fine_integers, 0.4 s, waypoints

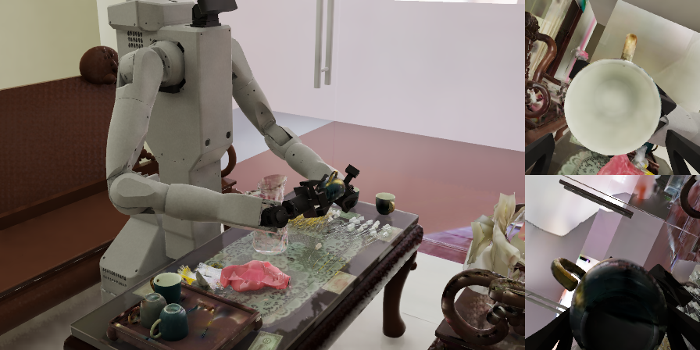R 593 -32 253, 31 94 15, 42 0 -91, 70. L 589 19 230, 22 -91 36, -91 -5 42, 89. Camera 1363 -1508 912, -53 77 -34, 82 57 0
59285,-3209,25275,-14452,-619,-6046,7039,58861,1850,23014,11692,-5428,11668,8860

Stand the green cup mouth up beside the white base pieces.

59287,-3208,25263,-14454,-611,-6061,2912,60079,-491,25676,11668,-5443,11594,8693
